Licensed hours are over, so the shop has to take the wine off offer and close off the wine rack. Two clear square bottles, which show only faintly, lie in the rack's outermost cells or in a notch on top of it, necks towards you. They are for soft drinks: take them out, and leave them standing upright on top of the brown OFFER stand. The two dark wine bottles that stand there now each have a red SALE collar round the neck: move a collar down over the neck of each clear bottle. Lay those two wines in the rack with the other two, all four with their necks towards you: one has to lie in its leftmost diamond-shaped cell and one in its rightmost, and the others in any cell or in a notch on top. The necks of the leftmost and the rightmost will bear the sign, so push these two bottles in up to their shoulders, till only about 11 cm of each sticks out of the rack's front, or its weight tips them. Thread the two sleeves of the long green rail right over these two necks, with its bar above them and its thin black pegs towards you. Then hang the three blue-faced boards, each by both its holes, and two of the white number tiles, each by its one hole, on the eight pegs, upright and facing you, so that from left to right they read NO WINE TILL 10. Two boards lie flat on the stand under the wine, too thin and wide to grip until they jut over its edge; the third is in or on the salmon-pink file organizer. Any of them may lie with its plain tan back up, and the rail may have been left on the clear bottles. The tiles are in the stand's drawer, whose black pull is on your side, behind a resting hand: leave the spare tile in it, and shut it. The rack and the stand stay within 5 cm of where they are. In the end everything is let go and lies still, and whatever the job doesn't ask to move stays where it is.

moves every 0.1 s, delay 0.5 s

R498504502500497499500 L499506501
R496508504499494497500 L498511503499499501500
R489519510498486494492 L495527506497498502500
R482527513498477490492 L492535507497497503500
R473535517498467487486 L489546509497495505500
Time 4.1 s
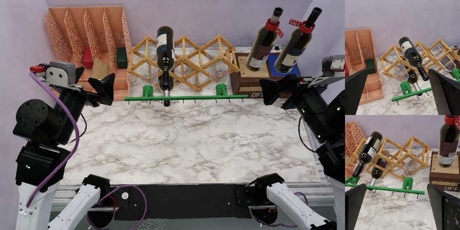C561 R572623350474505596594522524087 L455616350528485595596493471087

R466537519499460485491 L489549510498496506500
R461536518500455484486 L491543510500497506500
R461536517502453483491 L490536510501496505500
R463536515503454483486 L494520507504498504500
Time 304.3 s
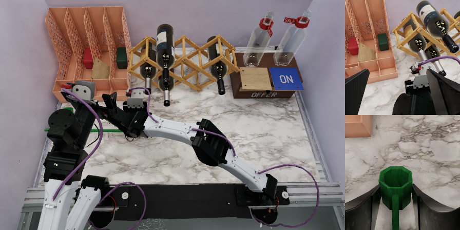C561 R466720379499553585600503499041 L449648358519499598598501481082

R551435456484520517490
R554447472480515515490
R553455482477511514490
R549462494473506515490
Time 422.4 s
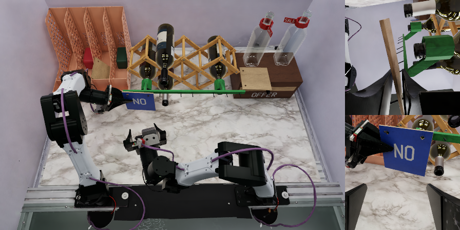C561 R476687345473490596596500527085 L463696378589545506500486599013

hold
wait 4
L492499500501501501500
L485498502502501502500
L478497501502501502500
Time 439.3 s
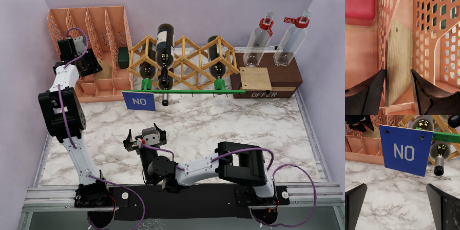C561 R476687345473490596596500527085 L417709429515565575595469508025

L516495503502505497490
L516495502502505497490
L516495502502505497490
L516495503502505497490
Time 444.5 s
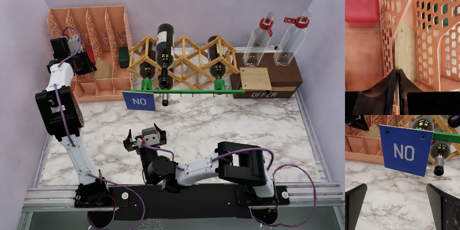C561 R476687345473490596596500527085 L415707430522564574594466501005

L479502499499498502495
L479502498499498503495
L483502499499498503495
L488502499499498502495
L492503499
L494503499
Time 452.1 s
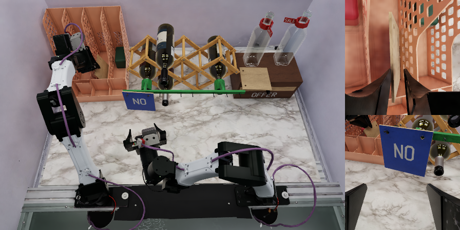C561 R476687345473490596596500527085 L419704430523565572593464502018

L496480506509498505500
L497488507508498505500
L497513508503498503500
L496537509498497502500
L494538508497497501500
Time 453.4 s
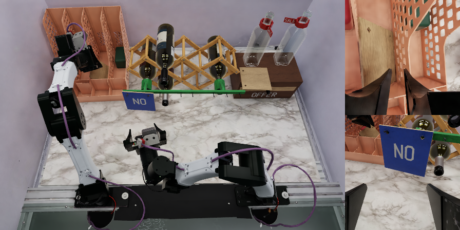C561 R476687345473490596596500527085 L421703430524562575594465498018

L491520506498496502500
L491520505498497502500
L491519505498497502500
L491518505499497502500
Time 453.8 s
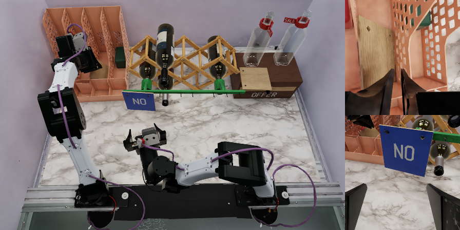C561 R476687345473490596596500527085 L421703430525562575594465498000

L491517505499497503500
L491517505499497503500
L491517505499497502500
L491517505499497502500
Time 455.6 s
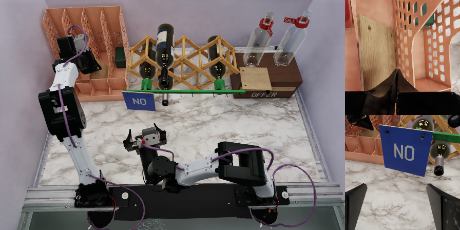C561 R476687345473490596596500527085 L421706430524563574593465499000

L493509502499497502500
L493509502499497502500
L493508502499498502500
L493508502499498502500
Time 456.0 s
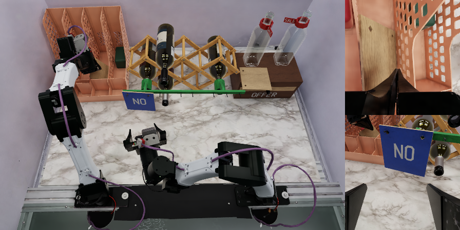C561 R476687345473490596596500527085 L421706431524562574594465499000

L493508502499498502500
L493509502499497502500
L486504504500495503514
L479498506500492504507
L478476504503491504512
L480454502506491504500
L478451500506493502514
L476452497506494502509
L470475496503496502515
L467498497500497502509
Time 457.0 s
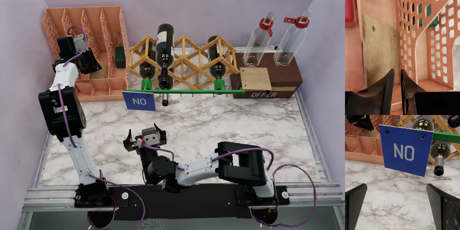C561 R476687345473490596596500527085 L420706431521563575594467502007

L479509495498499500507
L492515495498501498500
L500519497498503498500
L503522498499503499500
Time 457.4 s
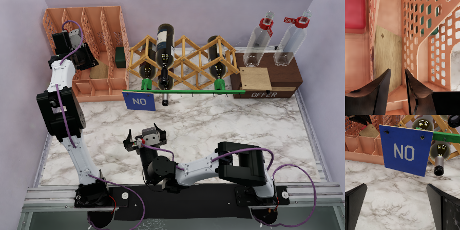C561 R476687345473490596596500527085 L415700432517562577594467506023

L501520500
L499515502
L499509503
L498506503
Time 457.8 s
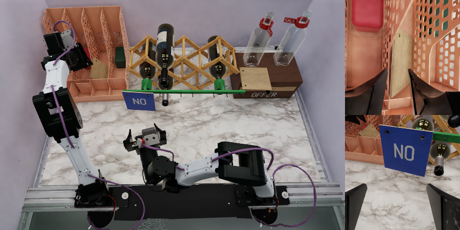C561 R476687345473490596596500527085 L410701430516562577594466509030

L499506502
L499505502
L499505502
L499505502
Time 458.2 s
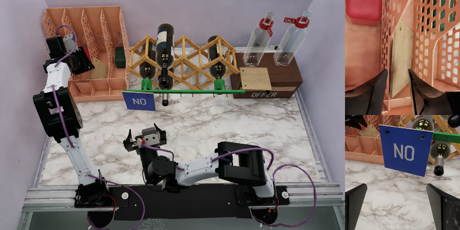C561 R476687345473490596596500527085 L411705430516563576593466509030

L499505502
L499505502
L499505502
L499505502
L499505502
L499506501
L499504500
L499502499
hold
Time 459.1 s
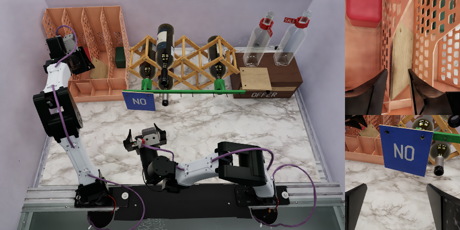C561 R476687345473490596596500527085 L411705430517563576594466508030

hold
hold
L502501500
L505501500500501500500
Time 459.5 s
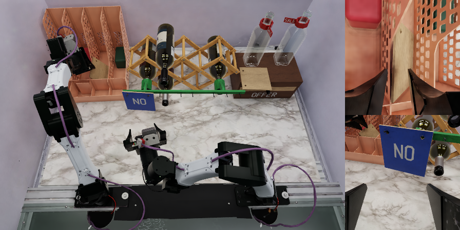C561 R476687345473490596596500527085 L411706430517563576594466507030

L509500501500502500500
L511499502
L513498503500503500500
L516498503500504500500
L513498503500503500500
L510498502
L509499501
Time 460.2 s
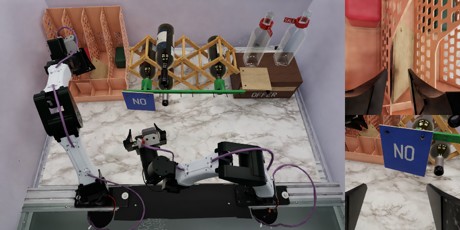C561 R476687345473490596596500527085 L411707430518563576594466506030

L509499501
L508499501
L508499500
L505499500
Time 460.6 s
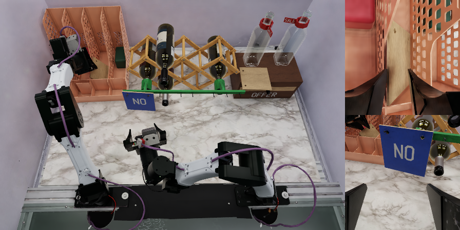C561 R476687345473490596596500527085 L413706431519562576594466505030

L504499500
L504499500
L504499500
L504499500
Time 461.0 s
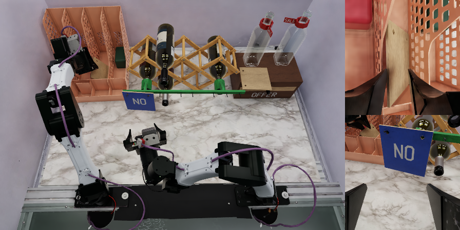C561 R476687345473490596596500527085 L414706431519562576594466504030

L504499500
L503499500
L502499500
hold
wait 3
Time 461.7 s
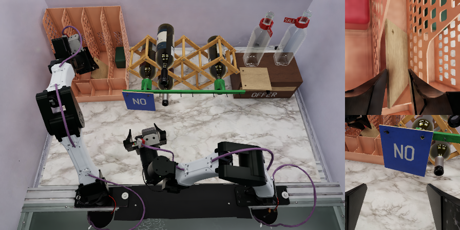C561 R476687345473490596596500527085 L415707431520562576594466503030

L499498500
L499497501
L499497501
L499497501
L499497501
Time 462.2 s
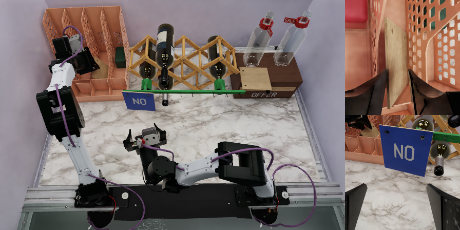C561 R476687345473490596596500527085 L416707431520563575594466503030

L499497501
L499497501
L499497501
L499497501
L503498502501501500500
L506499502
L511501502500502500500
L514502502500503500500
L513503502
L509503502
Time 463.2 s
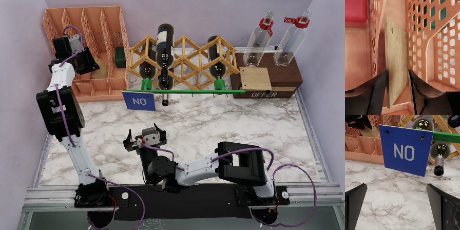C561 R476687345473490596596500527085 L416707431520563575594466503030

L504503501
L501503501
L500502501
L499501501
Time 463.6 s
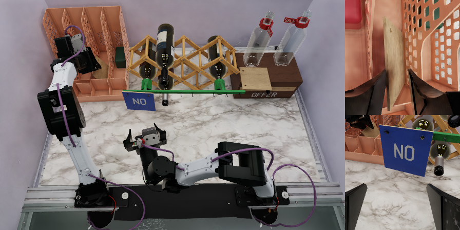C561 R476687345473490596596500527085 L419707431522563574594466501030

L499501501501500500470
L499501501501500500470
L499502501501500500481
hold
hold
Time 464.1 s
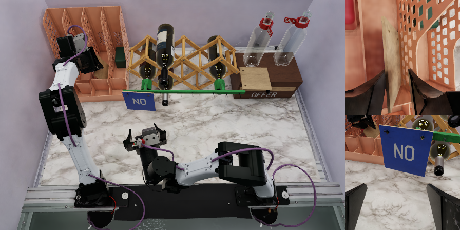C561 R476687345473490596596500527085 L420707432522563574594466500025

hold
hold
hold
hold
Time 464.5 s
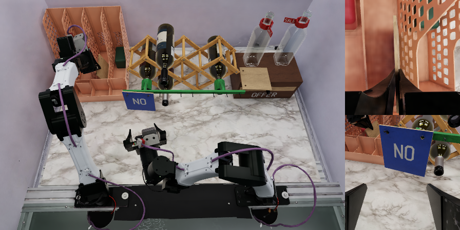C561 R476687345473490596596500527085 L420707432522563574594466501004

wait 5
L501502499
L501502499
L501502498
L501502498
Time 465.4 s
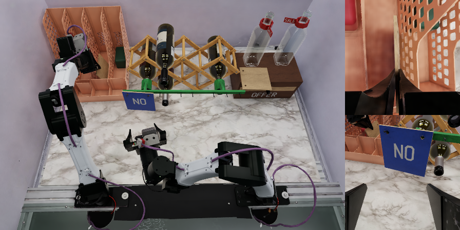C561 R476687345473490596596500527085 L419707432522562575594466501004

L501502498
L501502498
L501502498
L501502498
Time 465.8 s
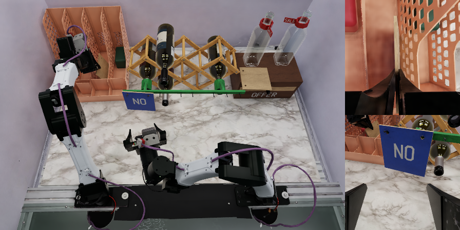C561 R476687345473490596596500527085 L419707432522562576594466500004

L501502498
L501502498
L502502498
L501502498
L501502498
L501502498
L501502498
L501502498
L501502498
R504496497499499502500 L496489502501500501497
R509492494497498504500 L491476505503500502497
R522481486494496509500 L489466506503501501497
R535467478490494515500 L490456506503501500497
R546451469486493522491 L490449504503501500497
R551444462483491527491 L489449500
R554451462481491526488 L489449496
R555464466480491522494 L489448494498498499497
R550475476479492518491 L493454488495497498497
R546482483478492514495 L496459482494496498497
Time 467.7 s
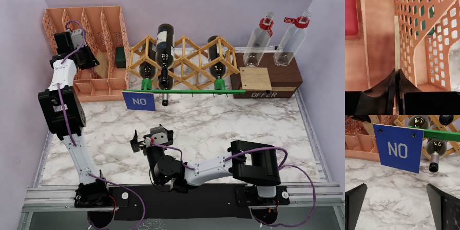C561 R485680341470494595595510531083 L419698435524559577594467496004

R539483498477492511490 L499465464493496498497
R532477507475490512493 L500468448493496498497
R526478527473490510487 L505465439497497501497
R521482544470490508492 L509449435506499504497
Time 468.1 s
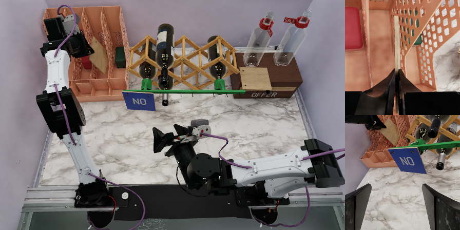C561 R502657331461498592581547535071 L417682437524556579595468494004

R514486553470488508487 L517437446519503511497
R508490553471484509492 L523435460528506517497
R506495548476482513488 L530441477535508522497
R507495544482482517493 L536447488539510525497
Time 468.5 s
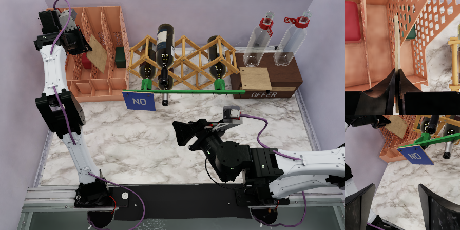C561 R514645334454509588569567529059 L418680428525563573594465498004

R510493535491484521491 L540452492541509526497
R512486530499487524500 L539450491544508527497
R507480522505490523495 L540445489546506527497
R504482517507492520500 L541440487548506527497
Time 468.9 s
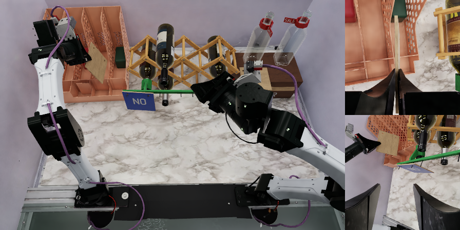C561 R524638359454526585561579510045 L426669411525555580596474488004

R498479509508493515500 L544438485549505526497
R497478505508495511500 L544439483548505524497
R497481502507497508500 L544442480547504523497
R497486501505498505500 L544443478547503522497
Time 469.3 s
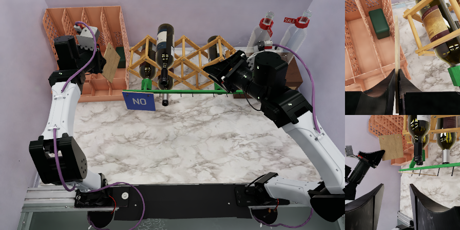C561 R533641373446527580547588502036 L444667405531535588594502467004

R498490502504499504500 L544444476547502521497
R499492502503499503500 L544445475547502520497
R500492502503500503500 L544445474546502519497
R500492503503500503500 L546447473545503519497
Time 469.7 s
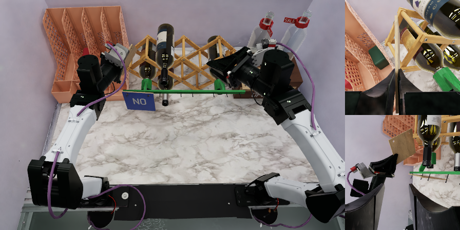C561 R533638375440518578537592507035 L464661398543510590582537457004

R500493503503500503500 L545451475544503518497
R500493503504500503500 L545458477541502518497
R500493503504501503500 L539465480537501516497
R500493503503501503500 L536467480534501514497
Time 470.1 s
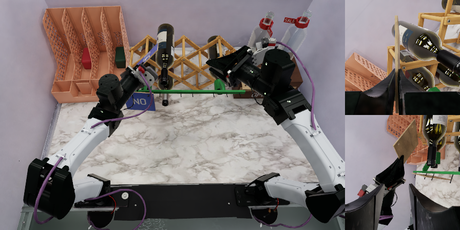C561 R532637374438517577536593508035 L484655390557489582563569466004

R500493503503501502500 L525468485528500510497
R500493503503501502500 L518468488523500507497
R501492503503501502500 L509471494516498503497
R500492503503501502500 L503473498511498500497
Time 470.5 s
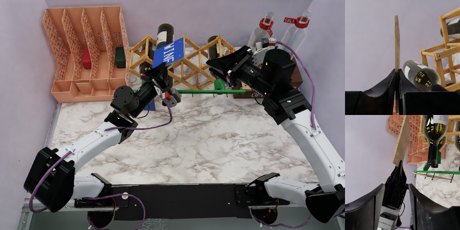C561 R532637374438517577536593509035 L503648382570474567544589488004

R500492503503501502500 L499473501508497497497
R501492503503501502500 L497474502506497495497
R500493503503501502500 L496473502505497494497
R500493503503501502500 L495473502504497494497
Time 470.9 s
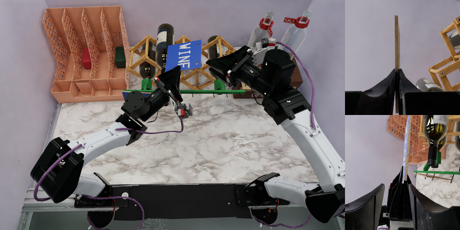C561 R532637374438517577536593509035 L512648377577473557530595505004

R500492503503501502500 L495473502504497494497
R500492503503501502500 L495473502504497494497
R500492503503501502500 L495473502504497494497
R500493503503501502500 L495473502504497494497
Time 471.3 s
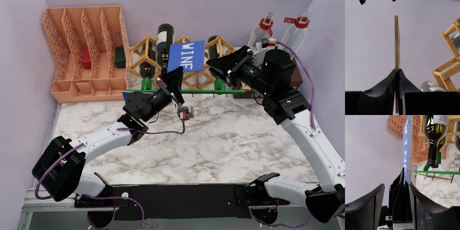C561 R532637374438517577536593509035 L513648377578473556528596508004

R500492502503501502500 L495473502503497494497
R500492502503501502500 L495476501503497494497
R500493502503500502500 L495482501502498495497
R500493502503500502500 L495484501501498495497
R500493502503500502500 L495484502501498495497
R500493502503501502500 L495484502501497496497
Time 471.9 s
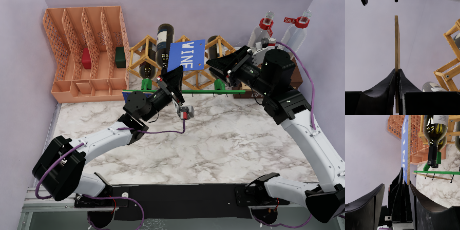C561 R532637374438516577536593509035 L513646377578471556529595510004

R500493502503501502500 L495484502502498496497
R501494502502501502500 L495484502502498496497
R500496502 L495484502501498496497
R500497501 L495484502501497495497
R501497502 L494484502501497495497
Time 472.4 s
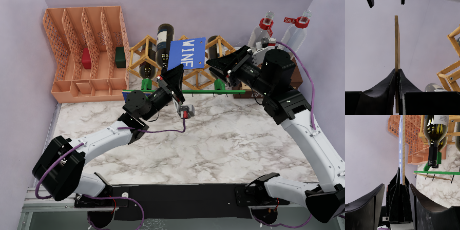C561 R532637375438516577535593509035 L513645377578471556529595510004

R501497502 L495484502501497496497
R500497501 L495484502502498496497
R501497502 L495484502502498496497
R501497502 L495484502501498496497
R501497502 L495484502501497495497
R501497502 L494484502501497495497
R501497502 L494484502501497496497
R501497502 L495484502502497496497
R500499501 L495484502502498496497
L495484502501498496497
L495484502501498496497
L494484502501497495497
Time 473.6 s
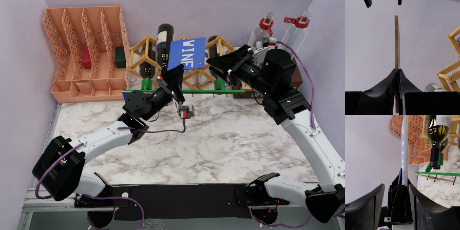C561 R532636375438514577534593510035 L513645377578471555529595510004

L494484502501497496497
L494484502501497496497
L495484502502497496497
L495485502501498496497
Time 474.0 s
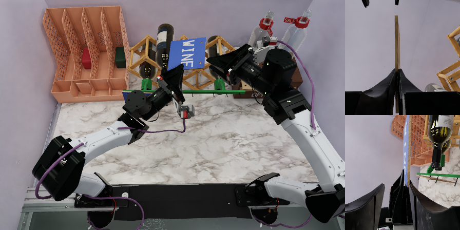C561 R532635375438513577534594511035 L513645377578471555529595510004

L495484502501498496497
L495485502501498496497
L495484502501497496497
L494484502501497496497
L494484502501497496497
L495484502501498496497
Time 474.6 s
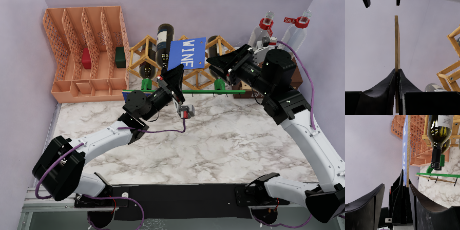C561 R532636375438513578534594511035 L513645377578471555529595510004

L495484502501498496497
L495484502501498496497
L494484502501497496497
L494484502501497496497
L495486502501497496497
L495489502501498496497
L495489502501498496497
L495489502501498497497
L495490502500498497497
L495491502500498497497
L496491502500498497497
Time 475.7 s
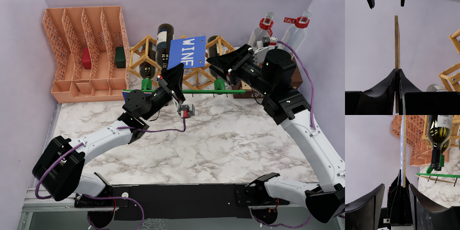C561 R532636375438513578534594511035 L513644377578469555530595511004

L495491502500498497497
L495491502500498497497
L495490502500498497497
L496490502500498497497
L496491502500498497497
L495490502500498497497
L495491502500498497497
L495491502500498497497
L495490502500498497497
L495490502500498497497
L495490502500498497497
L496491502500498497497
L495491502500498497497
L496491502500498497497
L496492502500498497497
L496492501500498497497
L495493502500498497497
L495493502500498497497
R499501504501499501500 L495493502500498497497
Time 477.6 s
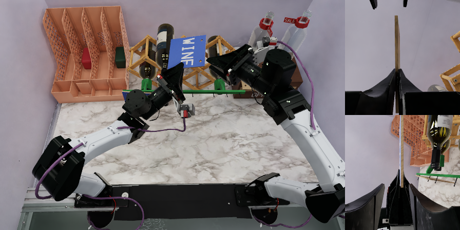C561 R532636375438513578534594511035 L513643377577469555530595511004

R498502508501498501500 L496493502500498497497
R493505516500497503500 L496493502500498497497
R490507524500497504500 L496493502500498497497
R485501527501498504500 L496493502500498497497
R482492524503498504500 L496493502500498497497
R483486519504499503500 L496494501500498498497
R486480516505499503500 L497496501
R488478511506499503500 L498498500
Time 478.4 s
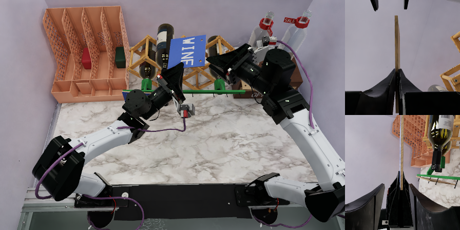C561 R531636378438512577532594512035 L513643377577469555530595512004

R492481508505499502500 L499498500
R494485505504500502500
R495486503503500502500
R496494502502500501500
